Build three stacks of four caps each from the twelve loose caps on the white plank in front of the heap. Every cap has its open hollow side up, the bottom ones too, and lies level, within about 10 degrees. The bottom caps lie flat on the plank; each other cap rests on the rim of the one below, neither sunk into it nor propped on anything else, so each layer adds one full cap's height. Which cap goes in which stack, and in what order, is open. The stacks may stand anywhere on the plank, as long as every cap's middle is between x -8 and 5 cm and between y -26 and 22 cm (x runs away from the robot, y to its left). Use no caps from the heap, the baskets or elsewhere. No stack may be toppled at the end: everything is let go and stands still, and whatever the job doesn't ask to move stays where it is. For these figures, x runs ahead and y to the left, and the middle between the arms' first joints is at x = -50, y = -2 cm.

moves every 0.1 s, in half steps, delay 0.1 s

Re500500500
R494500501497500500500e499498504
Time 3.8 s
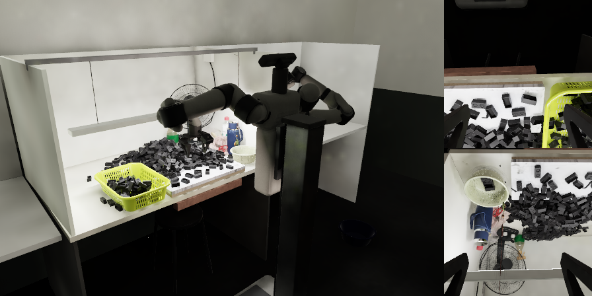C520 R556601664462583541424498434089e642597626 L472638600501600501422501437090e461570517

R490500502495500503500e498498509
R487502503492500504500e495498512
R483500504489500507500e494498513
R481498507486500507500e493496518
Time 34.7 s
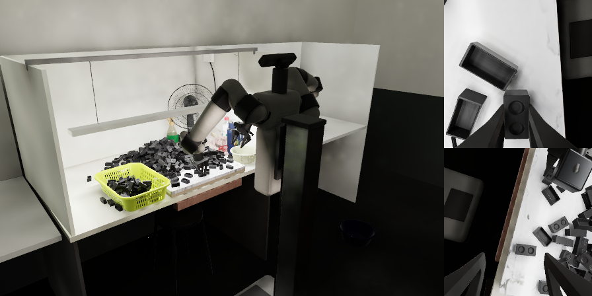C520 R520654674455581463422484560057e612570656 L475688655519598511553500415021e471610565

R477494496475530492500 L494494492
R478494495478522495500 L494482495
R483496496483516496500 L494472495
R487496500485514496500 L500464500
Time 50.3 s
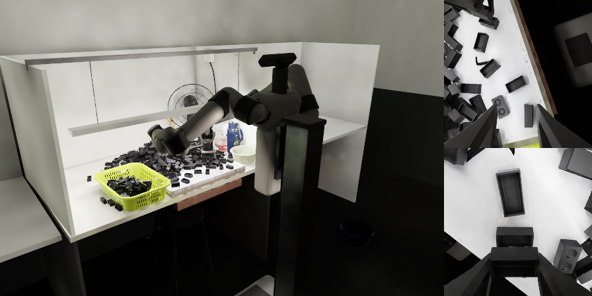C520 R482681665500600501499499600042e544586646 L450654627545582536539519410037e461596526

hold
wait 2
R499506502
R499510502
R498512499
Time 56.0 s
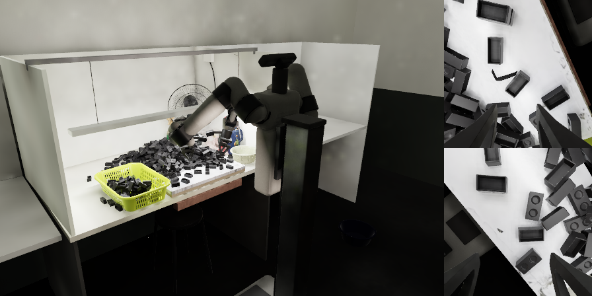C520 R500666676474596497494501600068e580573660 L460665652517598510520507402037e463599558

R530494514502496507500 L511510527496502507500
R531496513501496506500 L519514524495504506500
R531496513501498506500 L519514518493502505500
R529496512501498506500 L516514516493502505500
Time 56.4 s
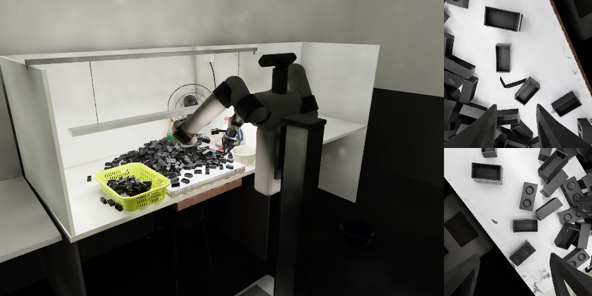C520 R505665679468595497492500600068e587571660 L462668657511599508518506402037e465599563

R531496510501498506500 L514518514493502505500e510492532
R531496513501498506500 L517520514493502505500e512490533
R529498512499498504500 L514516517495502506500
R526498509499498504500 L515510520496502505500
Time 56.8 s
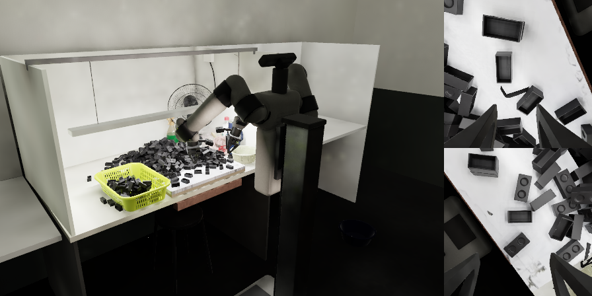C520 R510664681463593497491500600068e593569660 L465671660507600504516502401037e467599569

R523500506499498504500 L514512514496502505500
R522500505500498503500 L512512510
R520500504500498503500 L511512509495500503500
R518502500 L508512509495500503500
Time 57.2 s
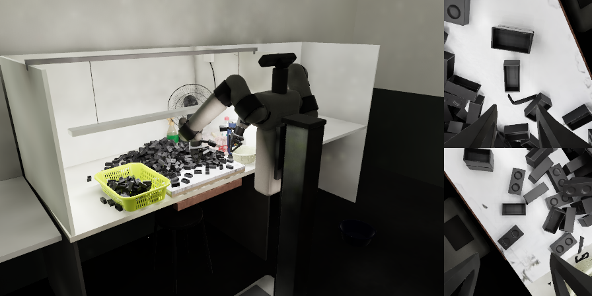C520 R513663684460592496490499599068e596567659 L467673663503600502515502401037e469599573

R517502501500498503500 L512512507
R517502498 L511510506496502502500e507490519
R515504497 L506510502e506488518
R511504496 L505506504
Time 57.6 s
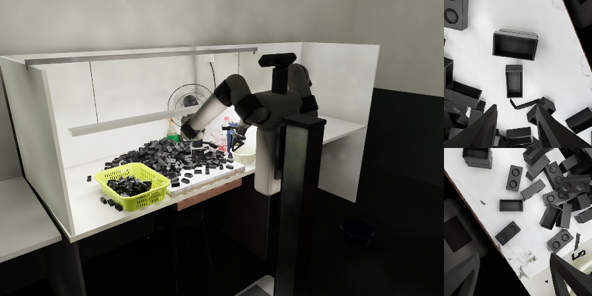C520 R515663685458591497489499599068e599566658 L468676664501600500514500401037e471599576

R505502494 L503504505
R505504494 L504510501
R505504494 L503512500
R505502494 L503512500
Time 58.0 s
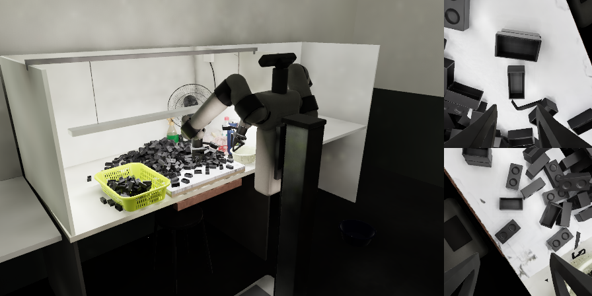C520 R516663685458591497489499599068e599566658 L468676665500600500514500401037e471598577

R505504494 L504514501
R505504494 L506514499
R505504494 L504514501
R505504494 L504514501
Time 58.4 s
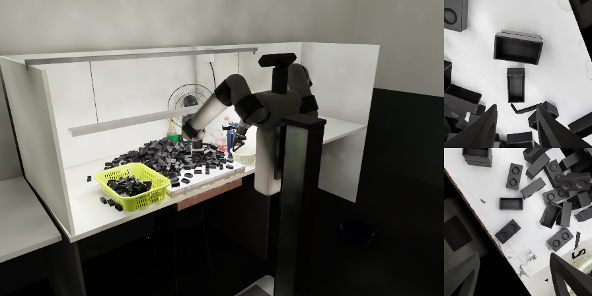C520 R516663685458591497489499599068e599566658 L468678664500600500515500401037e472599577

R505504494 L503514500
R503502497 L504512501
L502510501
L504506501
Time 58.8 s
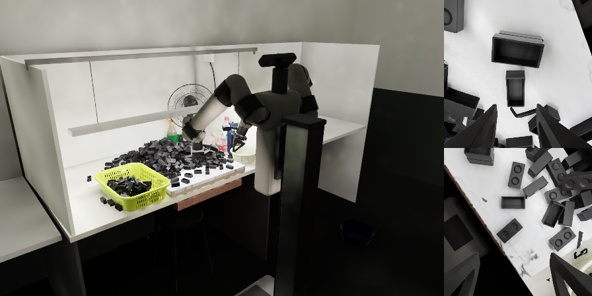C520 R516663685458591496489499599068e599566658 L468680664500600500515500401037e472600578

L504504501
L502502501
L502502501
L504504501
L504504501
L503502503
L503502503
L503504500
L503504500
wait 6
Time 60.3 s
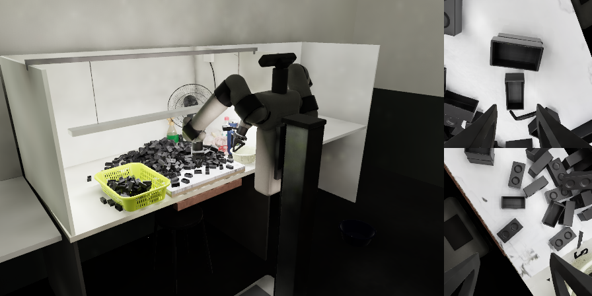C520 R516664684458591496489499599068e599566658 L469680664501600499514499401037e472600578

hold
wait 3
L499506502
L497512503
L499514502
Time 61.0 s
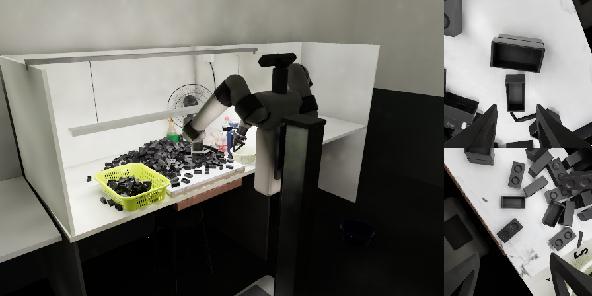C520 R516664684458591496489499599068e599566658 L469681664501600499514499401037e473600578

L500512503
L500510503500498500500
L500510503
L500510500
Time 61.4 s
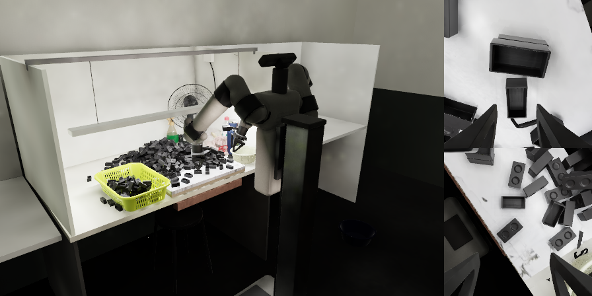C520 R516664684458591496489499599068e599566658 L469684665501600499515499401037e474601579

L500508500
L500508500
L500508500
L500508500
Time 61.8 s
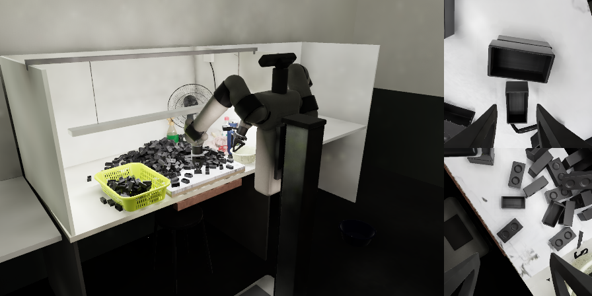C520 R516664684458591496489499599068e599566658 L468686665501600499515499401037e475602580

L500508500
L500508500
L502508501
L502508501
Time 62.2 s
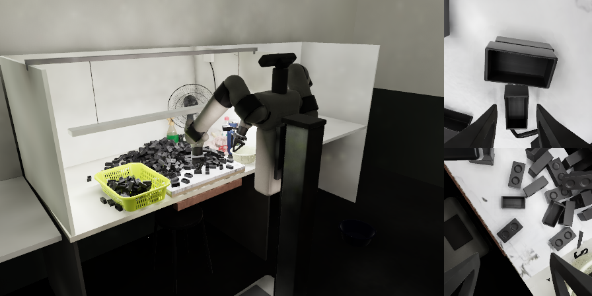C520 R516664684458591496489499599068e599566658 L468688665501600499515499401037e475603580

L502508501
L500506500
hold
hold
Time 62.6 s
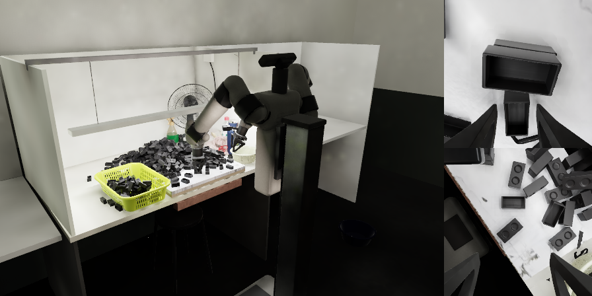C520 R516664684458591496489499599068e599566658 L469689665501600499515499401037e476603581

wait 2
R490504499499500502495 L499500502500500500495
R478508498499500502495 L500500500500500500495
R473512495499500502492 L500500500500500500490
R465510495502500501495 L500500500500500500490
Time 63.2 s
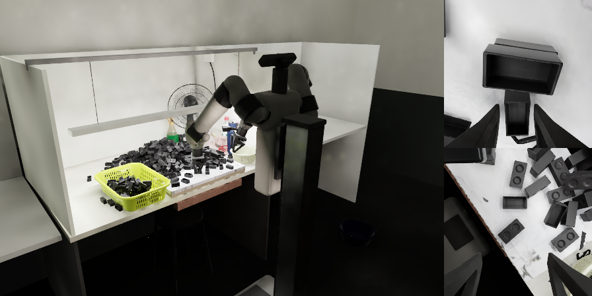C520 R515665684458591495488500599062e598567658 L468689665501600499515499401031e476603581

R466508500 L500500500500500500490
R467510502 L500500500500500500490
R472512503 L500500500500500500490
R475510502 L500500500500500500490
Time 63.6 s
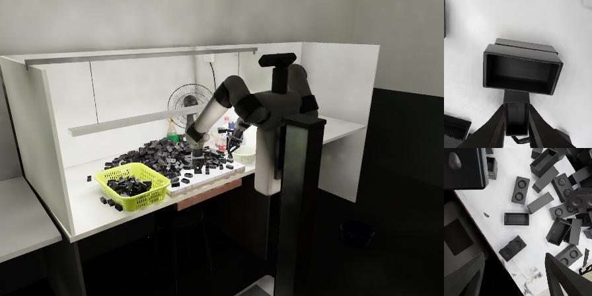C520 R509667682457590495488500599058e594570659 L468689665501600499515499401021e476603581

R485506503 L500500500500500500495
R495502506 L500500500500500500495
R501500508 L500500500500500500495
R501500508 L500500500500500500505
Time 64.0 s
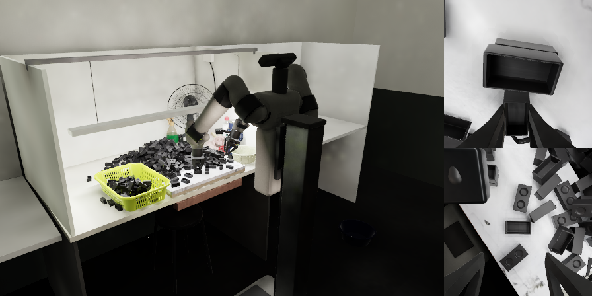C520 R506668682457590495487500599058e592572660 L468689665501600499515499401021e476603581

R499500507 L497496497
R499500507 L494494495
R499500507 L495482496
R501500508 L497472495
R499500507 L500464497
R499500507 L499466494
R499500507 L498478490
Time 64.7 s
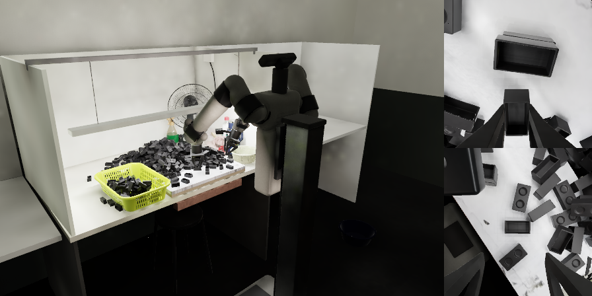C520 R506668682457590495488500599058e592572660 L468684666501600501515501401021e474602579

R499500504 L494480485497510500500
R499500504 L495476481497524500500
R499500504 L493478481497524500500
R490508502 L493484484496516502500
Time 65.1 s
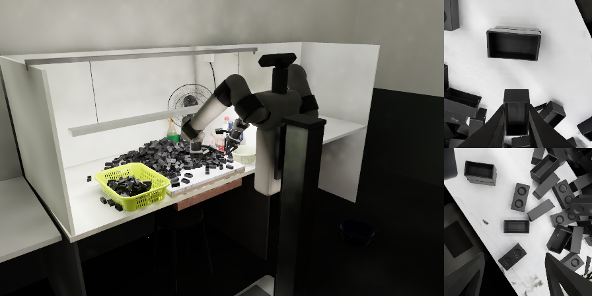C520 R506668682457590495488499599058e592572660 L466679664501600501505501400021e471599577

R482518503 L497492485496512499500
R477522499 L500494484496512499500
R477522496 L497492485496510499500
R476520498 L494490485497510500500
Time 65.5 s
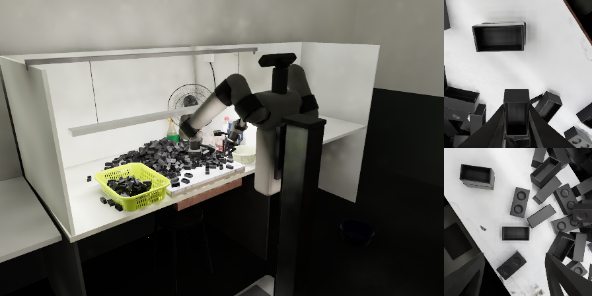C520 R503671682457590495488499599058e589575660 L465678663501600501497501400021e470597576

R476520501 L497490487497510500500
R477522499 L497492487497510500500
R483516499 L499494489497508500500
R490520499 L496492483497514500500
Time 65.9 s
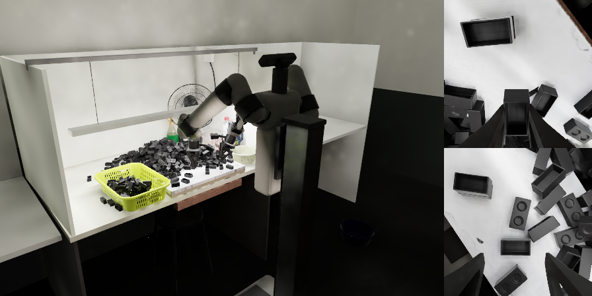C520 R499675681457590495488499599058e585579660 L464677661500600500490500400021e469596574

R496524505 L491490480498520499500
R499530504 L488488477498522499500
R499524502 L488492483497516500500
R492508501 L489492485500516500500
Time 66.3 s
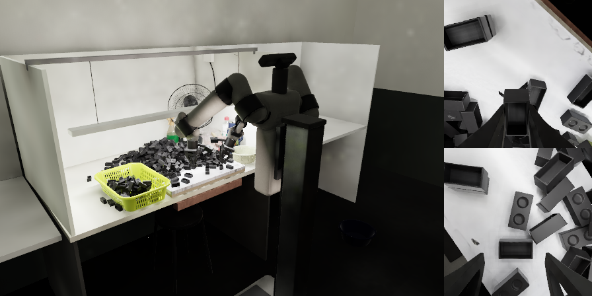C520 R500680681459591496488500599058e583582660 L463675657501600499477499403021e467594573

R492498504 L486494483500520500500
R493496505 L479496478499518502500
R493496505 L477496481500512503500
R493496505 L482498487500512503500
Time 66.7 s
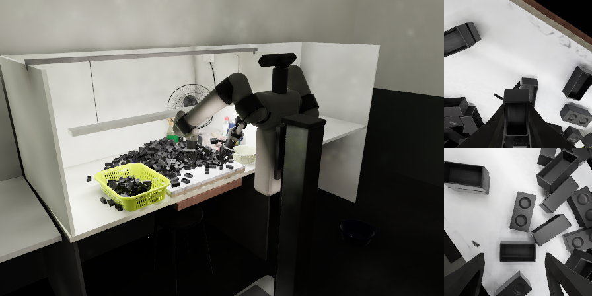C520 R500681681459591495488500599058e583583660 L462675655501600499464499407021e466593572

R495496506 L483502489499516502500
R495496506 L485504490500514500500
R493496505 L489502494502512501500
R493496505 L495502496502514501500
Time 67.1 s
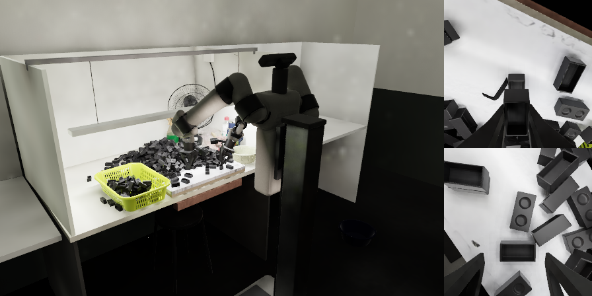C520 R500681681459591495488500599058e583583660 L459676652501600498455499411021e466592572

R493496505 L493500496500508500500
R495496506 L494502501
R495496506 L499502504
R495498503 L502506501
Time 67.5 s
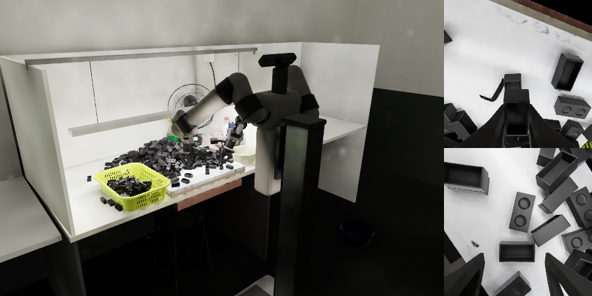C520 R500681681459591495488500599058e583583660 L458677651501600499450499413021e466592572

R495498503 L502506501
R495498503 L498508499
R497498503 L500510500
R497498503 L500510500
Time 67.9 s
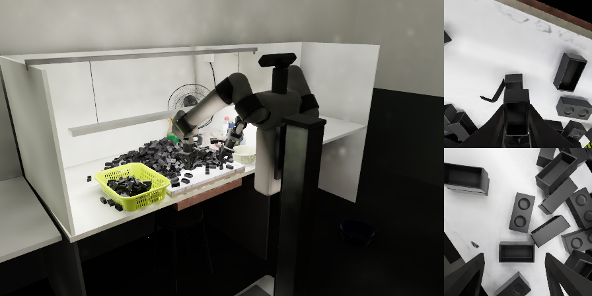C520 R499681681459591496488500599058e583583660 L458678651500600499450499413021e467593573

L502510501
L502508501
L502508501
L500508500
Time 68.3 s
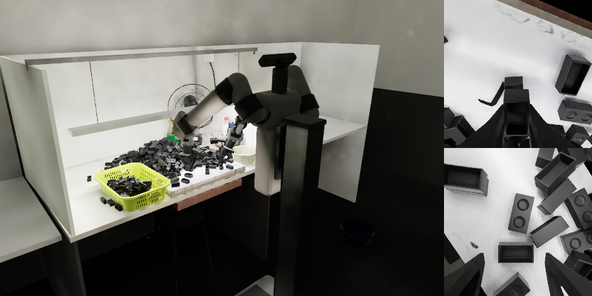C520 R499681681458591496488499599058e583583660 L458680652500600499450499413021e467594573

L501506498
hold
hold
hold
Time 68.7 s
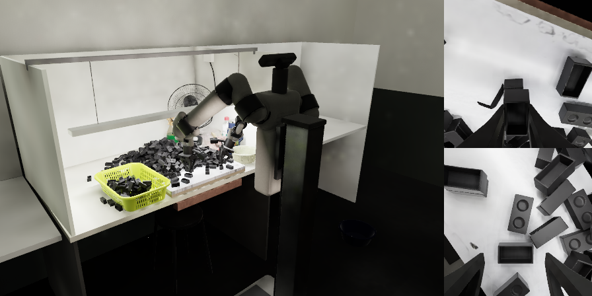C520 R499681681458591496488499599058e583583660 L458681651501600499450499413021e467594574

hold
R502506501 L497502503499498502500
R500512500 L496506505
R502516501 L495506506500496500500
R500514497 L495506503
R498512496497500500500 L495506503
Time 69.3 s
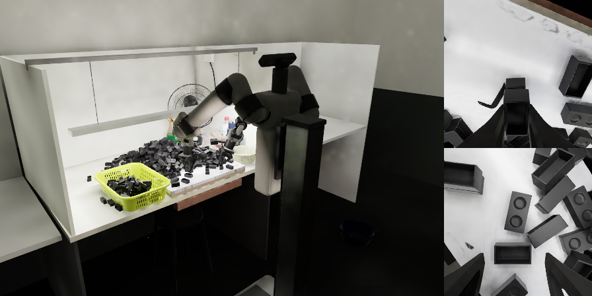C520 R499683682458591497489499599058e582584660 L457681652500600499451499413021e468594575

R498506496 L497504503
R498508496
R498510496 L502502501
R499512494
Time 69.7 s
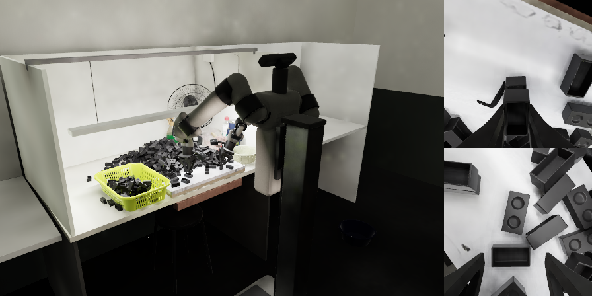C520 R499684683458591497490499599058e582585659 L457682653500600499452499412021e468595575

R501510493 L500504500
R499510494 L500504500
R499510494
R498512493 L500504500
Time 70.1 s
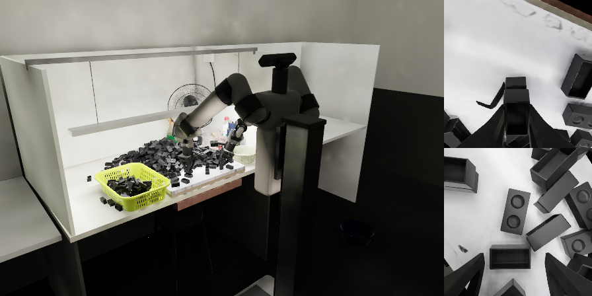C520 R499686683458591497490499599058e581586659 L457683653500600499452499412021e469595576

R498512493
R499510494 L500504500
R499510494
R499508494 L500502500
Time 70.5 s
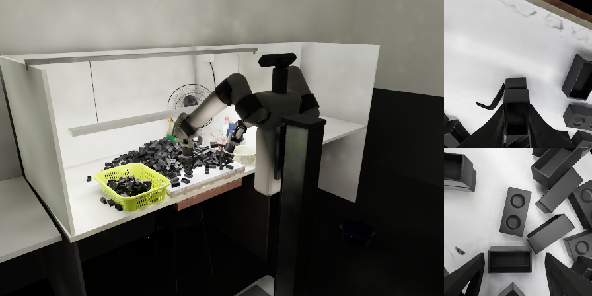C520 R499687683458591497490498599058e581587659 L457683653500600499452499412021e469595576

R499506492
R499502492
R499502494
R498502493
R499502494
R499502494
R499502494
R499502494
R501502493
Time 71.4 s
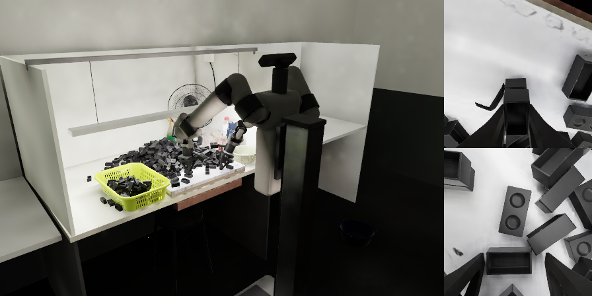C520 R499688683458591497490499599058e581588659 L457683653500600499452499412021e469595576

R501502496
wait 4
R500500497500500500495 L502504501
R500500497500500500495 L502508501
R501500498500500500490 L502506501
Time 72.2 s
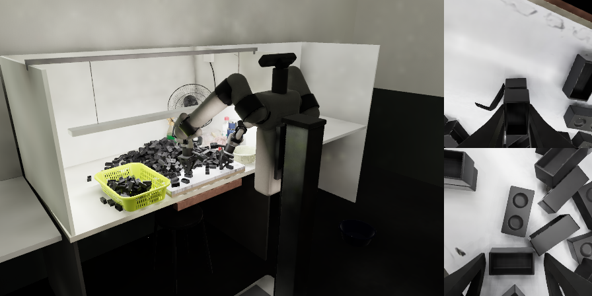C520 R499688682458591496489499599055e581588659 L457684653500600499452499412021e469596576

R500500500500500500490
R500500500500500500490
R500500497500500500490
R500500497500500500490
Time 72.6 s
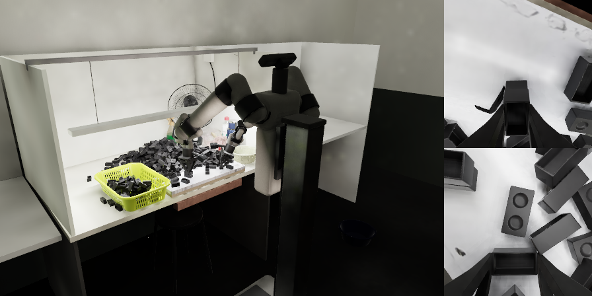C520 R499688682458591496489499599042e581588659 L457685653500600499452499412021e470596577

R498500499500500500490
R500500500500500500495
R500500497500500500495
R498500499500500500495 L500500500500498500538
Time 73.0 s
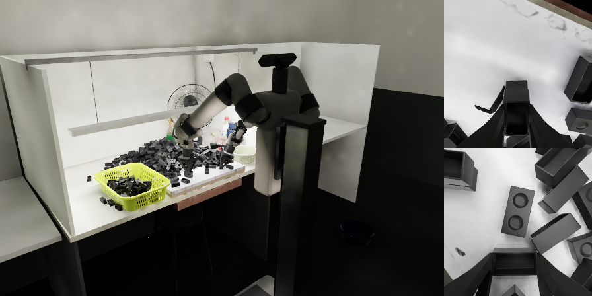C520 R499688682458591496489499599041e581588659 L457685653500600499452499412021e470596577

R498500499500500500505 L500500500500498500538
L500500500500500500525
L501500498500500500506
hold
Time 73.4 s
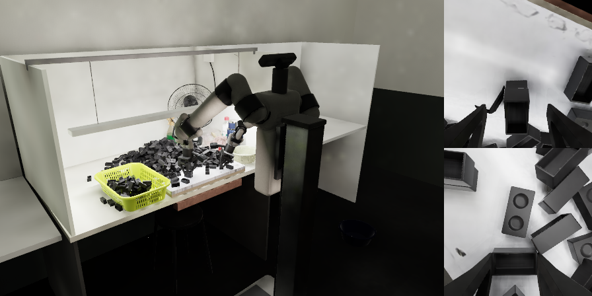C520 R499688682458591496489499599041e581588659 L457685653500600499452499412057e469596577

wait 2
R506496502 L498498496
R509494505 L494494495
R506468505 L494468495
R503442503 L495444496
R483422489500506500500 L473436483504508511500
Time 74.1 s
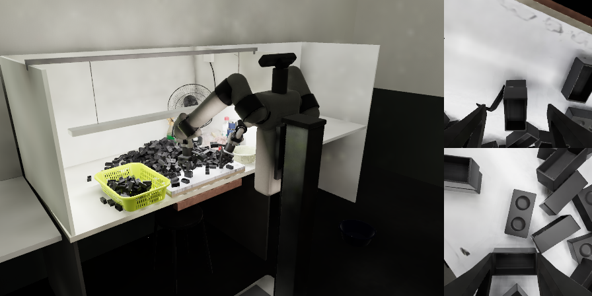C520 R498685682457590495489500599041e581586659 L457681653502600500452501412058e468595574

R472422471501510498500 L453442466507516516500
R472450469501506498500 L452472460505512512500
R476474475500504500500 L463492469502508510500
R483486480 L479498478502508507500
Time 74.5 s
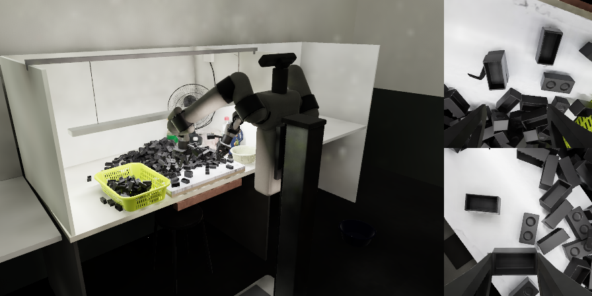C520 R494673677457590497493500600041e582580660 L449672648494600504446500416058e463588567

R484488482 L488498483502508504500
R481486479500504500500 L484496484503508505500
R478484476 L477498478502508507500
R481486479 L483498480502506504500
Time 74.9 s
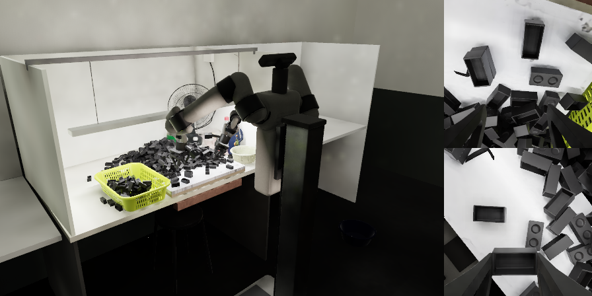C520 R491671674457590499496499600041e580580660 L447672645491599507442501418058e462587563

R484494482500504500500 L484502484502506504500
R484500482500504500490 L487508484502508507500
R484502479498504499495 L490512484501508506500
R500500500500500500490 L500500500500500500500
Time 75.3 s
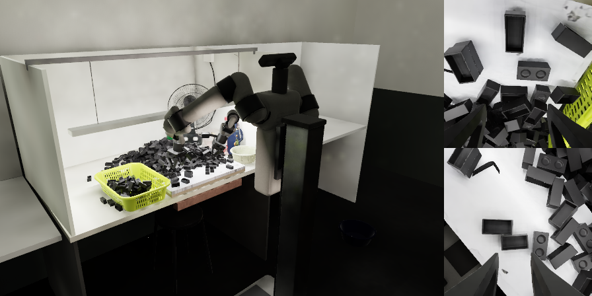C520 R487670671457590500498499600029e578581660 L443672643488599510439500421058e461586561

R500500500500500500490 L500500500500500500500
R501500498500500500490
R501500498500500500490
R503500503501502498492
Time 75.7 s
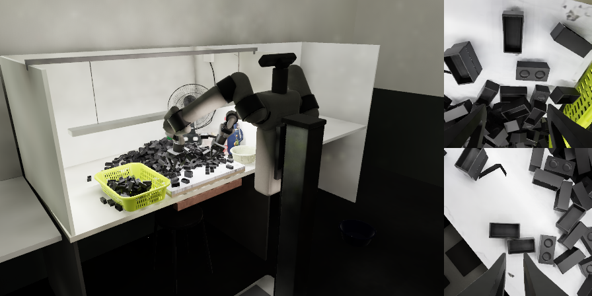C520 R487670670457590499497499600014e578582660 L443672643488599510439501421058e461586561

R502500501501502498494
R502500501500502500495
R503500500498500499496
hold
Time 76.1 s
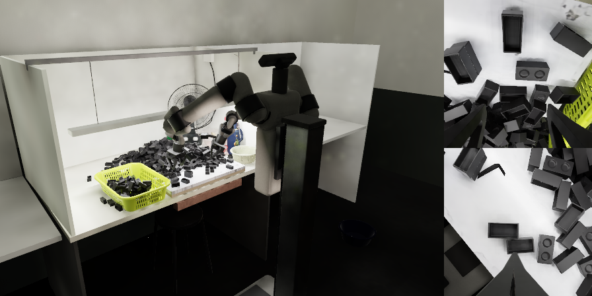C520 R487670670457590500497499600000e577582660 L443672643488599510438500421058e461586561

hold
R502498504504486495540 L508494496497488487495
R502500510508472491540 L518488491495478478495
R502500517512466489540 L516486490493472474490
R500498513512466489528 L515486489493472474490
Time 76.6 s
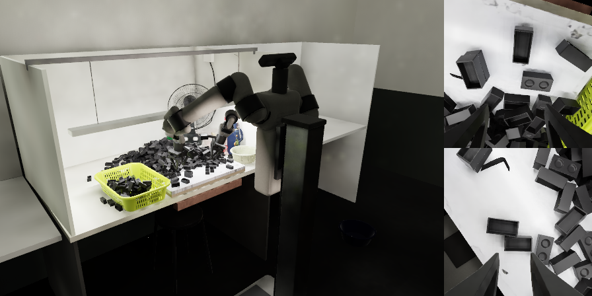C520 R487671671461592497485497599036e576580659 L447671642498600507445505417051e461586561

R498498512512464489515 L510486488493470474490
R497498513512464489505 L513486487493470474492
R497498513510464491500 L512486486493470474500
R498500512510464491500 L513488485492470472500
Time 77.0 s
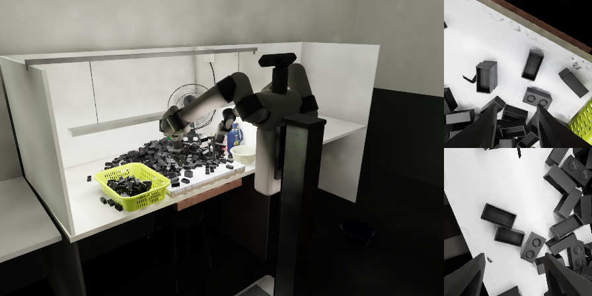C520 R488672673470595495460492591057e571575658 L451668641516599505464511407037e460586560

R499502510512466489500 L513488485492470472500
R498500512512466489500 L513488485492470472500
R497500510512464489500 L514486486493472471500
R500500513512464489500 L516486487495472472500
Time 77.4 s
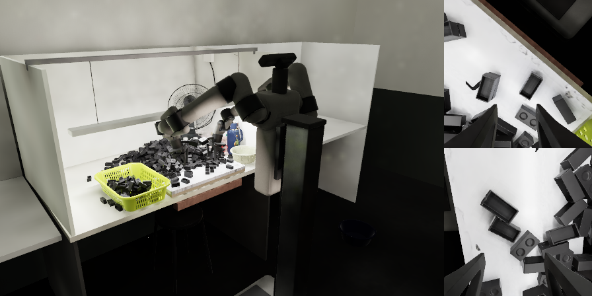C520 R488672676478598496438489578057e567573657 L455665639535594506486511402036e460586557

R501502511512464489500 L516486487493472474500
R500502513512464489500 L520486485492474472500
R500502513510464488500 L523486488493474471500
R500502513510466488500 L523488488493472471500
